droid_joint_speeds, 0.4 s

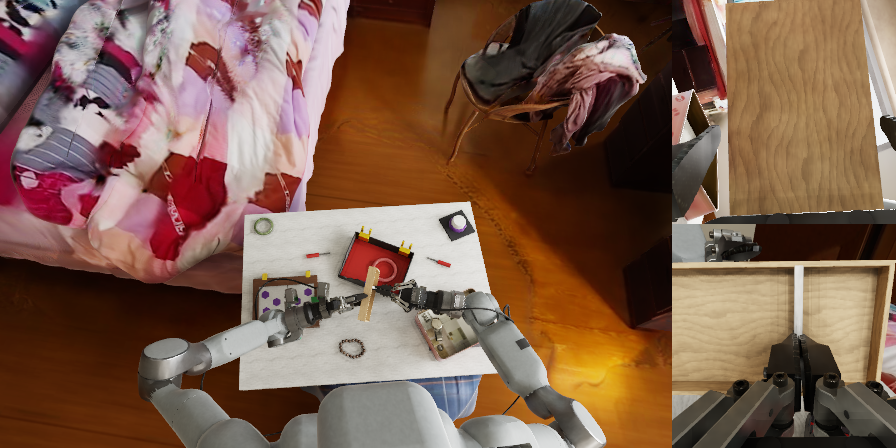R joints -59 43 5 90 36 28 -53, 421 -73 209, 30 95 -2, 92 -28 26, 5. L joints 11 -50 74 -80 -127 11 61, 396 -64 209, 13 -96 25, -19 23 96, 99. Camera 49 49 1391, 44 -2 -90, -6 -100 -1

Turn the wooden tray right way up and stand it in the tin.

[0.01, 0.00, 0.00, 0.00, 0.00, -0.01, 0.00, 1.00, 0.01, 0.07, 0.02, 0.03, 0.04, 0.03, 0.11, 0.00]
